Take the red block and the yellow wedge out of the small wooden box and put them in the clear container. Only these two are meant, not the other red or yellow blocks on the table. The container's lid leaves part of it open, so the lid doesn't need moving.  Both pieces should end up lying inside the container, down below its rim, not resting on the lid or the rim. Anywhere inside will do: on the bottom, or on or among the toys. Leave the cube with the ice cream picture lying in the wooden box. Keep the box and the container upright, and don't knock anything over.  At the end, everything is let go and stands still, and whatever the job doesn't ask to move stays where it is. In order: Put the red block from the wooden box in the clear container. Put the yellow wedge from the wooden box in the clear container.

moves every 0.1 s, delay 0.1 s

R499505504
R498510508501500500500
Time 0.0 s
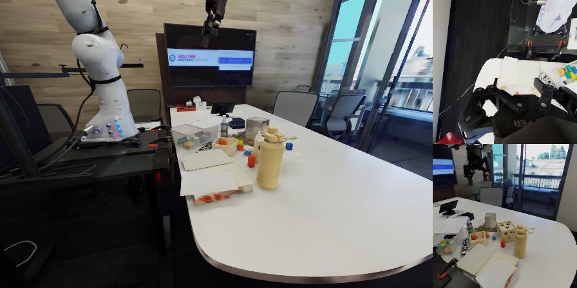C523 R493478418481592465460525588088e389401428

R501521518503500500500
R504531527504500500500
R506532528505501499500
R508536530505501499500
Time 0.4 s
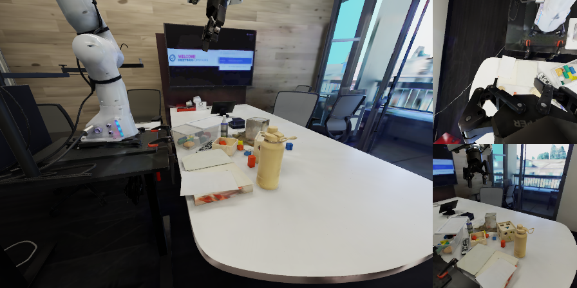C523 R494484423480592467458522588088e391401428

R509537530505502498500
R510539532506502498500
R507530525504502498500
R508530526504502499500
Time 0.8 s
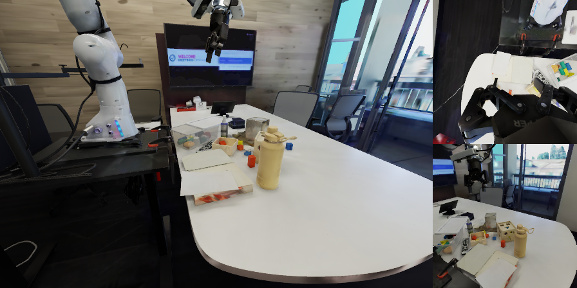C523 R496492430480594471458519589088e395402429

R509532528505502499500
R510536533506502499500
R508529526505502499500
R509530526504502499500
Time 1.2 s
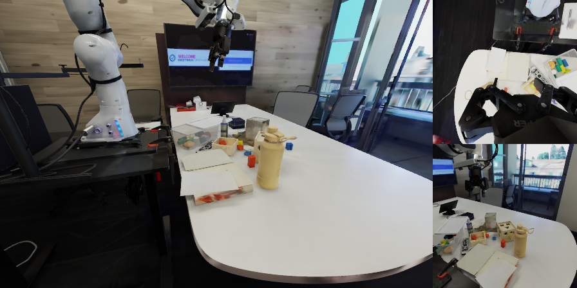C523 R499502438480595475458515590088e401402431

R511532528505502498500
R513535532506502498500
R510529526504502499500
R510530526504502499500
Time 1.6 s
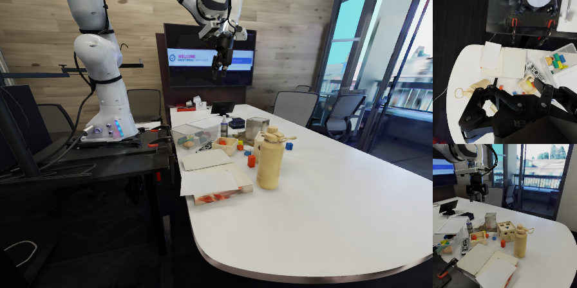C523 R502510444480596479458511590088e406403433

R513531529505502499500
R515534533506502499500
R513528527505503499500
R515529528504503499500
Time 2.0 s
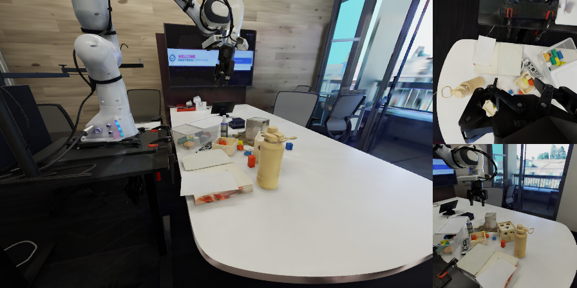C523 R505519451480596483458508590088e412405435

R517530530505503499500
R519532534505502499500
R516527528504502499500
R515529529504502499500
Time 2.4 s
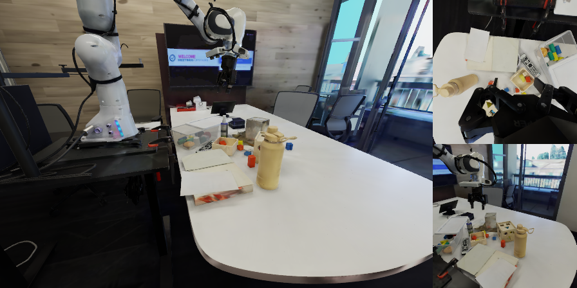C523 R508528459480597486458504591088e419407438

R515531531505503499500
R515534534506503499500
R513527527505502499500
R513529528505502500500
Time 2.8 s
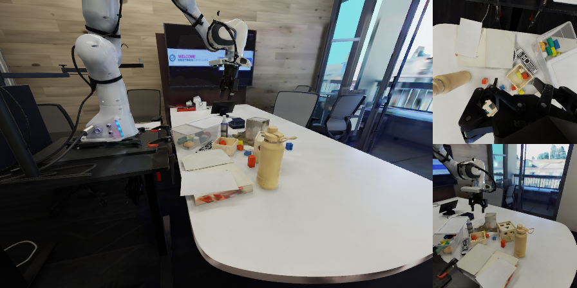C523 R512538467480598491459500591088e426411441

R514530530505502500500
R514532532505502499500
R512527527504502499500
R511525525504502499500
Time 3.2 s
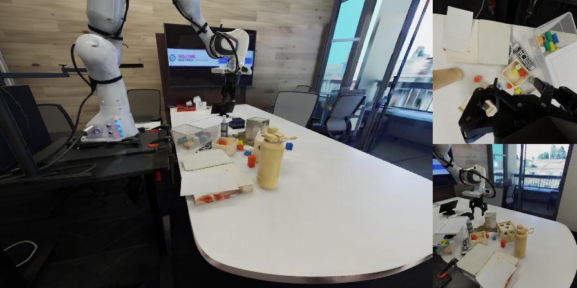C523 R514545474480598494459497591088e432415443

R510522523504502500500
R510519521504503499500
R509517519504502499500
R508514516503502499500
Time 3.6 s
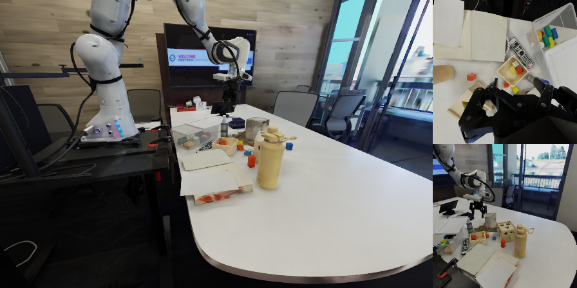C523 R516552479480598497459494591088e437419446

R507511514503502500500
R506509513503502500500
R506508512503502499500
R505507511
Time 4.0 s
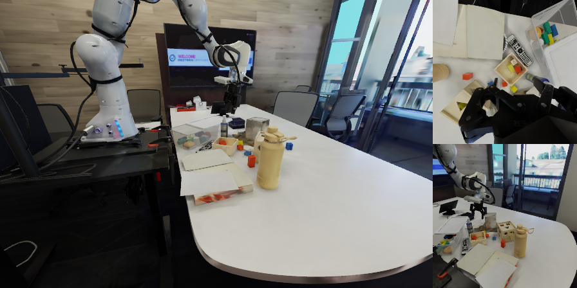C523 R517555482480598499460493591088e439421446

R504505509
R503503507
R500502505
R497501503
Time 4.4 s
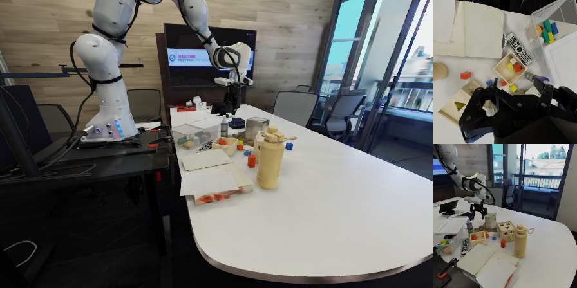C523 R518556483480598499460492591088e440422447

R496501503
R496501503
R496501503
R496501503
R497501503
R497500502
R497499501
R498498500
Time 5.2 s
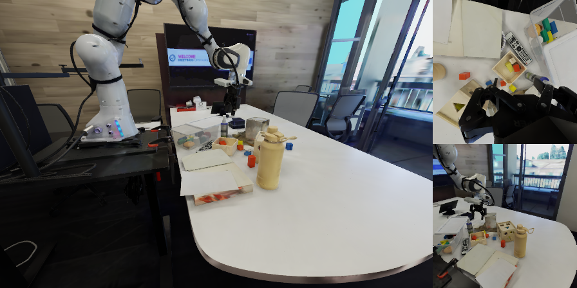C523 R517557484481598501461491591088e440422447

R498497500
R499497499
R499497499
R499498499
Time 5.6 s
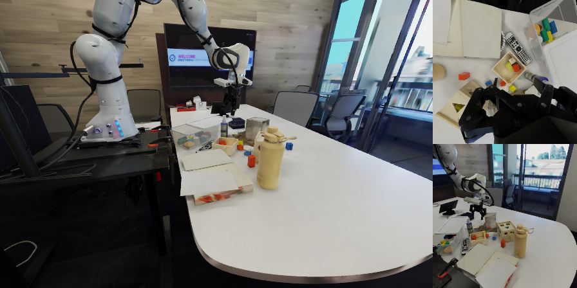C523 R517557484481598501461491592088e440421447

hold
hold
hold
hold
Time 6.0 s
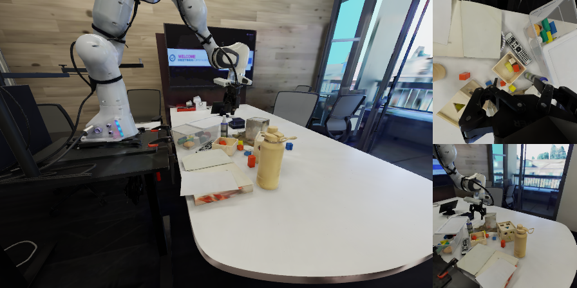C523 R517556483481598501461491592088e440421447

hold
R498505501501499500460
R496510502502498500460
R493524506506495499460
R492536509510492498462
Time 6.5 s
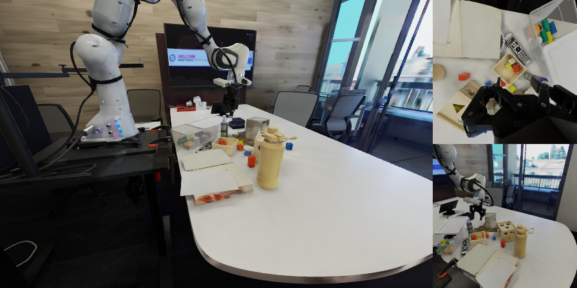C523 R516558484481598502460490591066e440421447

R494533507509492498471
R496539508510492498481
R498542510511491497490
R498544513512490497500
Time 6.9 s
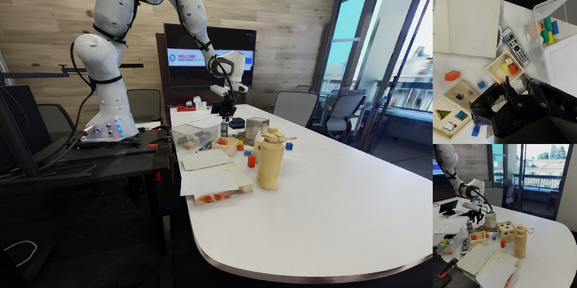C523 R513566486483598509454484587037e443423446

R499549514512490497500
R501550515512490498500
R504548515511491498500
R505536512508494499500
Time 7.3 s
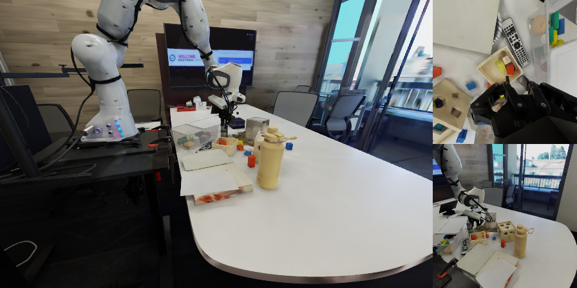C523 R511579490485597518446476581037e449429444

R508531512506496499500
R511527512505497499500
R511525512504497499500
R510524511504497499500
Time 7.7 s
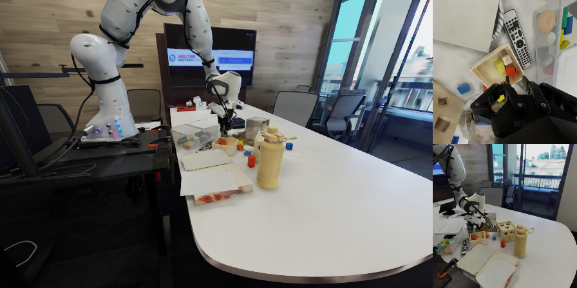C523 R511588492485596522443473578037e454435443

R509520509503498500500
R510518509503498500500
R511516508503498500500
R511515508
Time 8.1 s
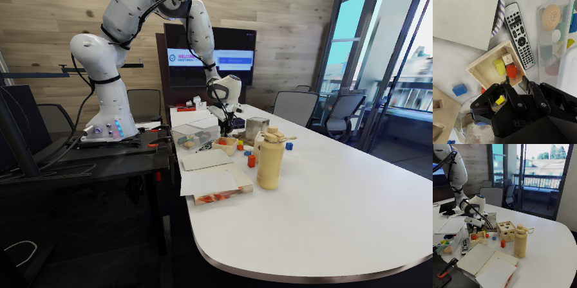C523 R511591493485596523442473577037e456439444

R510514507
R508512506
R508509505
R504508503
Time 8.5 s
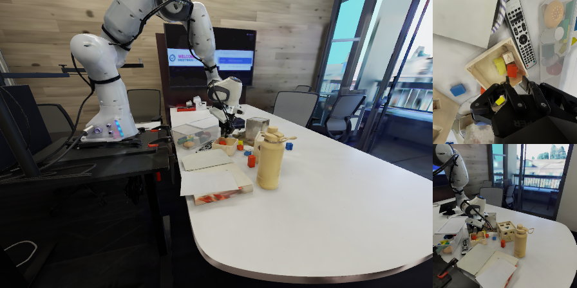C523 R512593494485596524442472577037e458440444

R501507502
R501507501
R501507501
R501506501
R501506502
R501506502
R501505502
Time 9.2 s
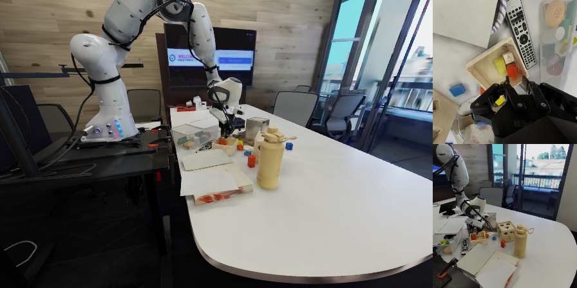C523 R512594494485596524441472576037e458441443

R502504501
R502502501
R503501502
R503500502
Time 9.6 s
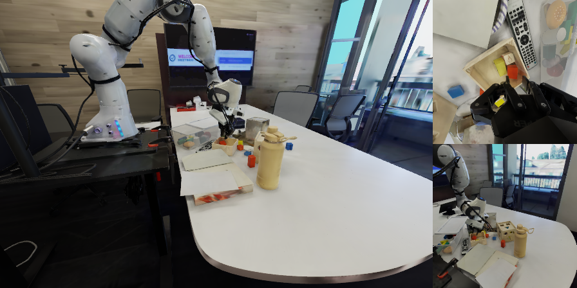C523 R512595494485596525441471575037e459442443

R502500502
hold
hold
hold
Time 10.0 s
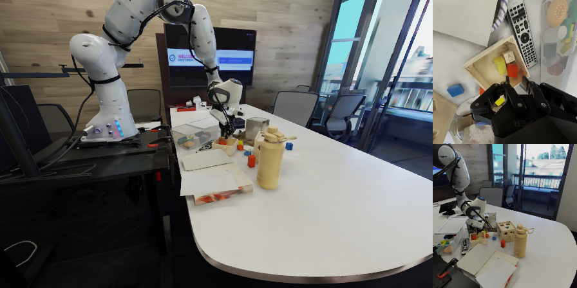C523 R513595494485596525441471575037e459443443

hold
R501505502
R503510505
R503516507500499500500
R502521509
R501523509
R501523508500498499500
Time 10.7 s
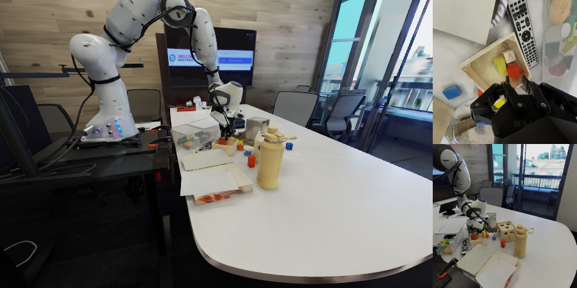C523 R513599496484595526441470575037e461446443

R501522507
R501520506
R501516505
R501513504
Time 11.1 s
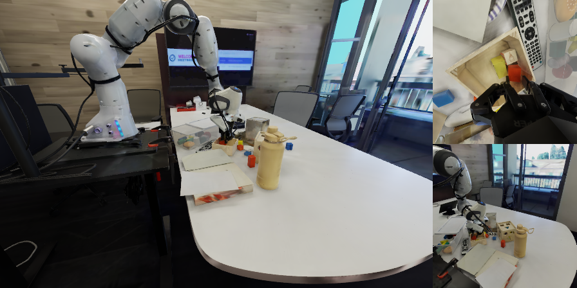C523 R512605498484595527441469574037e463451445

R501511504
R501510503
R502508502
R502505501
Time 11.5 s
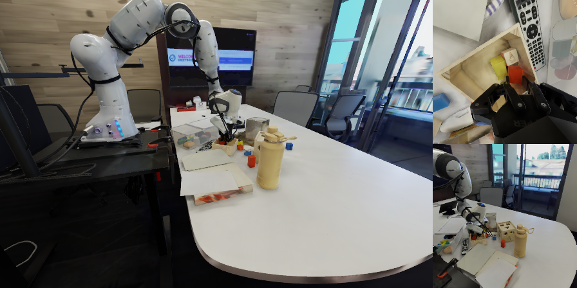C523 R512608499484595527441469574037e464453445

R502503501
R500502499
R497501497
R496501497
R496501497
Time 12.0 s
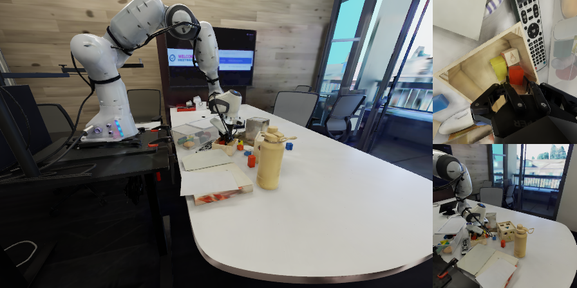C523 R512609499484595527441469574037e464454445

R496501497
R496500497
R496500497
R496500498
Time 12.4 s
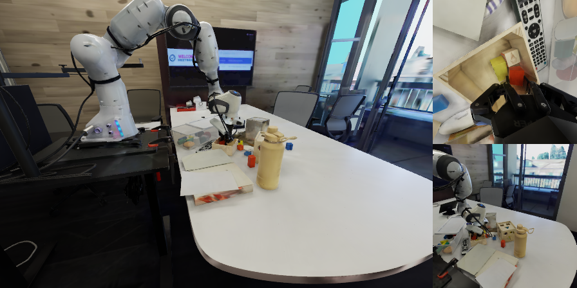C523 R512609499485595527440469574037e464454445

R497499498
R499498499
R500497499
R500497498
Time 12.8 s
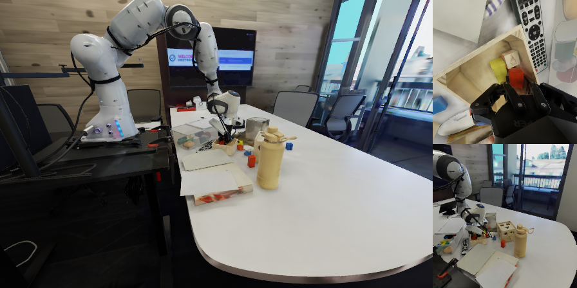C523 R511610499485595526440470574037e464454446

R500497498
R500497498
R500498498
R500499498
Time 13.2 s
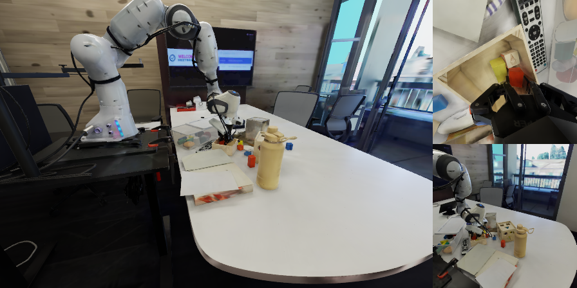C523 R511609499485595526439470574037e464454446

hold
hold
hold
hold
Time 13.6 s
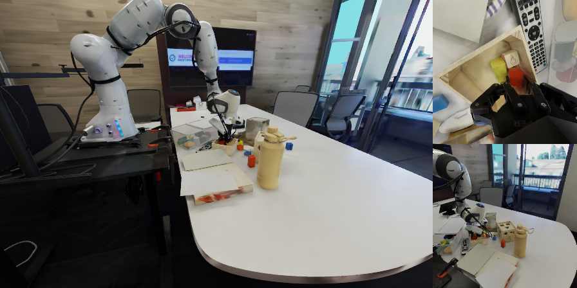C523 R511609498485595526439471574037e464454446

hold
hold
hold
R500500501500500501463
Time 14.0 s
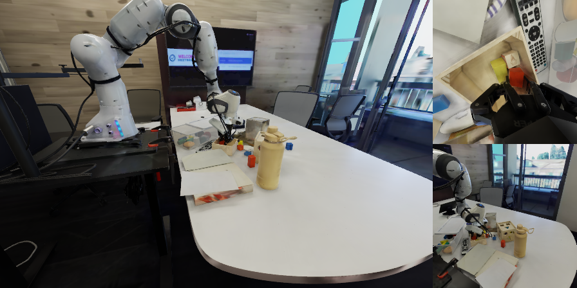C523 R511609498485596526440471574037e464454446

R500500501500500501463
R500500501500500501467
R499500501500500501469
R499500500500500501469
